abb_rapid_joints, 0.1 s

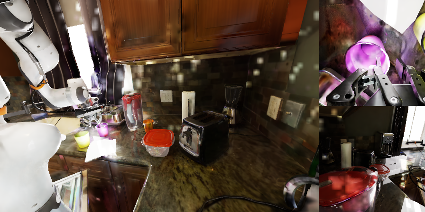R joints 61 -5 5 -149 -9 154 -17, 192 440 85, 12 13 -98, -99 0 -12, 34. Camera 222 -421 426, 48 83 -29, 85 -52 -7
MoveAbsJ [61.4,-5.4,5.4,-148.8,-9.0,153.8,-16.9], vmax, fine, tool0;
g_MoveTo 33.6;

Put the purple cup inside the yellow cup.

MoveAbsJ [61.2,-4.7,5.4,-149.0,-9.6,155.1,-16.4], vmax, fine, tool0;
g_MoveTo 0.0;
